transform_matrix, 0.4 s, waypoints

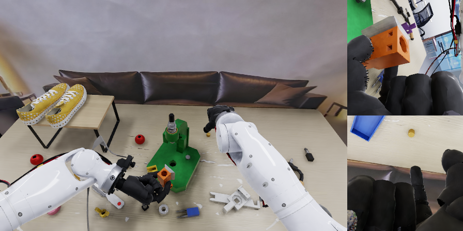R 591 -152 145, 22 38 -90, -86 51 0, 34, tips -46 -124 197, -25 -163 197, -42 -128 96, -29 -131 86, -8 -124 83. L 386 24 107, 64 -59 -49, -68 -74 0, 29, tips -16 133 201, -10 166 186, -28 134 93, -16 135 89, 2 128 78. Camera 83 -17 686, 72 1 -69, 1 -100 -1
right matrix: -0.457 -0.861 0.223 0.591 -0.771 0.509 0.382 -0.152 -0.443 0.003 -0.897 0.145; gripper: 0.034; thumb: -0.046 -0.124 0.197; index: -0.025 -0.163 0.197; middle: -0.042 -0.128 0.096; ring: -0.029 -0.131 0.086; little: -0.008 -0.124 0.083
left matrix: 0.361 -0.676 0.643 0.386 -0.328 -0.737 -0.591 0.024 0.873 0.002 -0.488 0.107; gripper: 0.029; thumb: -0.016 0.133 0.201; index: -0.010 0.166 0.186; middle: -0.028 0.134 0.093; ring: -0.016 0.135 0.089; little: 0.002 0.128 0.078

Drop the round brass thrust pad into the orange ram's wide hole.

right matrix: -0.488 -0.855 0.173 0.661 -0.802 0.518 0.298 -0.177 -0.345 0.007 -0.939 0.047; gripper: 0.037; index: -0.025 -0.162 0.197
left matrix: 0.361 -0.676 0.643 0.387 -0.328 -0.737 -0.591 0.024 0.873 0.002 -0.488 0.107; gripper: 0.000; thumb: -0.017 0.134 0.200; index: -0.011 0.166 0.186
